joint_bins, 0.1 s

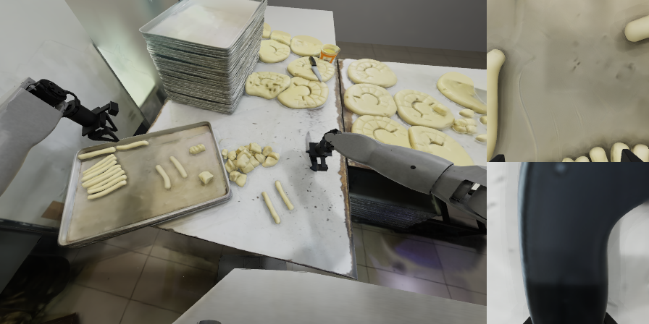R joints -58 -47 90 77 65 36 38, 647 -281 16, 26 0 -97, 0 100 0, 30. L joints 26 72 -25 -79 1 21 82, 558 584 250, 11 -25 -96, -90 -43 0, 56. Torso joints -68. Base. Head 2 60. Camera 156 65 765, 50 2 -87, 4 -100 0

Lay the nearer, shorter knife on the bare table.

128 128 128 130 127 129 131 73 128 128 128 128 128 128 128 162 128 128 128 128 128 128
